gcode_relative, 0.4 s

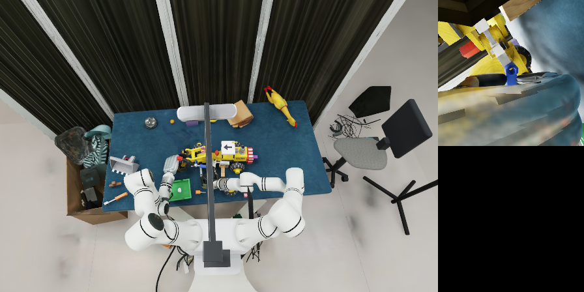R 376 37 61, 98 14 -11, -17 50 -85, 13, tips -5 94 115, -20 108 145, -18 82 83, -33 77 73, -53 77 67. L 412 148 55, 26 -73 -63, 97 20 16, 8, tips -6 99 127, 14 108 156, 19 77 104, 39 77 99, 54 76 80. Camera -154 7 1356, 45 -3 -89, -6 -100 0

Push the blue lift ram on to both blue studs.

T1 G91 G1 X3.1 Y0.2 Z-0.2 A0.0 B0.0 C0.0 S0.0
T2 G91 G1 X0.0 Y0.0 Z0.0 A0.0 B0.0 C0.0 S0.0
